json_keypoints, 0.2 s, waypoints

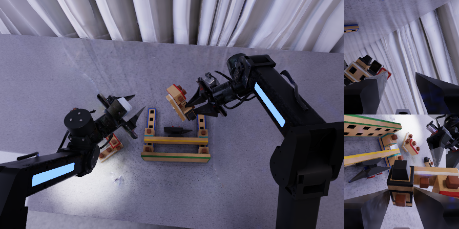R 431 -50 150, -14 82 -55, 30 57 77, 33. L 441 121 164, 73 -65 -22, 68 66 32, 47. Camera 150 -6 709, 42 3 -91, 2 -100 -2
{"right": {"points": [448.7, -148.5, 216.4, 423.7, -65.2, 129.6, 439.2, -35.1, 170.0]}, "left": {"points": [353.6, 198.7, 190.0, 464.2, 143.3, 174.7, 418.7, 99.1, 153.0]}}

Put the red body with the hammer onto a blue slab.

{"right": {"points": [438.8, -135.6, 210.4, 407.7, -41.4, 140.4, 424.1, -22.7, 168.0]}, "left": {"points": [358.4, 199.3, 188.0, 458.9, 126.1, 182.8, 410.4, 91.1, 155.3]}}
